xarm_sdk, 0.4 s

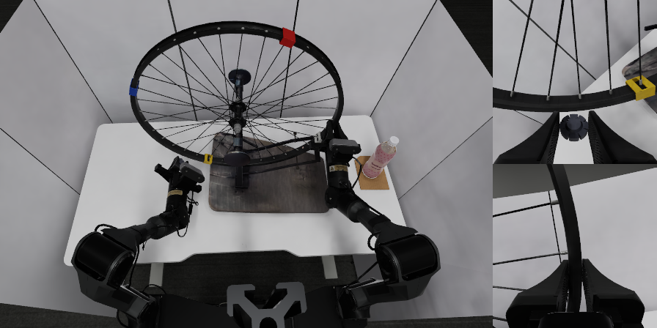R 443 -263 338, 98 -5 19, -2 -99 -11, 13. L 410 205 202, 97 3 -24, -15 -70 -70, 28. Camera -81 11 1035, 50 -2 -87, -4 -100 0
right.set_servo_cartesian([443.3, -262.6, 338.0, -30.0, -77.1, -152.0])
right.set_gripper_position(112)
left.set_servo_cartesian([410.1, 205.2, 202.0, -108.9, -42.2, -75.1])
left.set_gripper_position(241)

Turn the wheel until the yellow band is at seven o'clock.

right.set_servo_cartesian([448.6, -249.7, 289.8, -65.5, -71.1, -116.3])
right.set_gripper_position(66)
left.set_servo_cartesian([410.1, 205.2, 202.1, -108.8, -42.3, -75.1])
left.set_gripper_position(0)
